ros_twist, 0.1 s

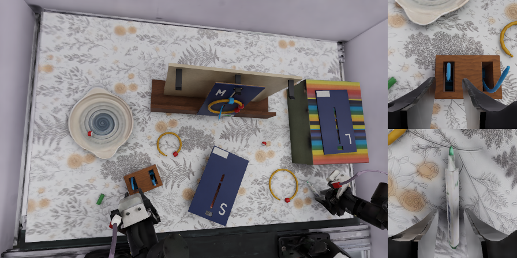R 168 -376 21, 30 28 -91, 65 -76 -2, 27. L 216 264 130, 81 30 -50, 35 -93 2, 29. Camera 315 218 702, 12 -19 -97, -1 -98 19

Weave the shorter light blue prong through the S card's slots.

right_twist: {linear: {x: -0.010, y: -0.018, z: 0.049}, angular: {x: -0.03, y: -0.04, z: -0.02}}
right_gripper: {position: 0.028}
left_twist: {linear: {x: 0.021, y: 0.004, z: -0.040}, angular: {x: -0.01, y: 0.03, z: -0.05}}
left_gripper: {position: 0.030}
